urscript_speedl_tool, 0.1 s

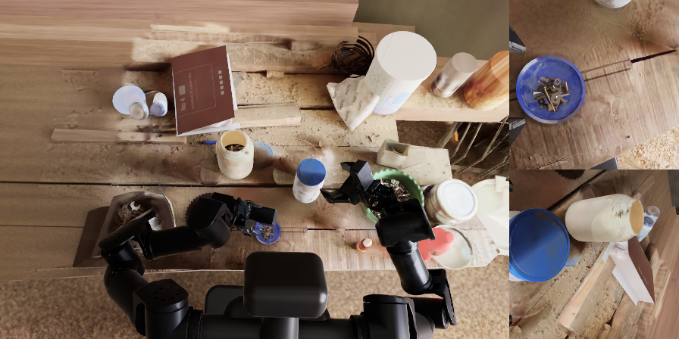R 236 1084 365, -63 56 53, 64 0 77, 102. L 10 1207 249, 40 92 -6, -28 6 -96, 61. Camera 1292, 1 94 34, 100 -1 0

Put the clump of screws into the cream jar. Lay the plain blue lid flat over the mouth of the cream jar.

speedl(in_tool([0.000, -0.014, 0.016, 0.05, -0.01, -0.04]), a=5) # right
rq_move(14) # right
speedl(in_tool([0.051, 0.010, 0.052, -0.17, -0.11, 0.20]), a=5) # left
rq_move(118) # left
